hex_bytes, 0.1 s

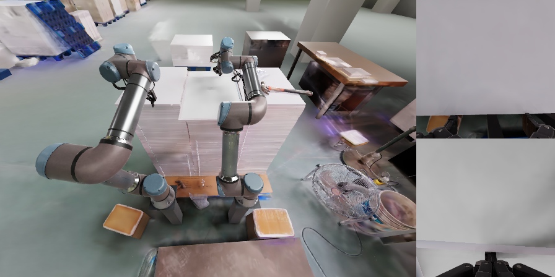R 101 537 1151, -5 86 51, -99 0 -11, 0. L -368 527 709, 0 100 0, 100 0 2, 88. Camera 567, 1 75 66, 100 -1 0

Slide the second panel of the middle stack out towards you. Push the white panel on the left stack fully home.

8298057EA7FE816801FED8138007FF800800800000
